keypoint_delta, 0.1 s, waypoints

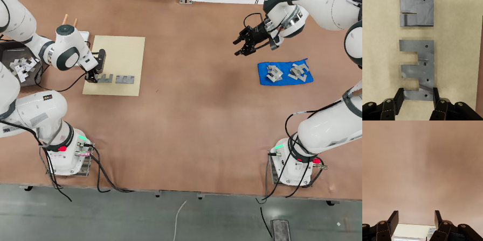R 288 897 752, -63 78 1, 2 4 -100, 63. L -446 1048 672, 1 100 1, -4 1 -100, 51. Camera 1067, 2 93 37, 100 -2 0

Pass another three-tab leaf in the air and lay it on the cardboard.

R498500501500499505499499496 L501500505502500519501500481
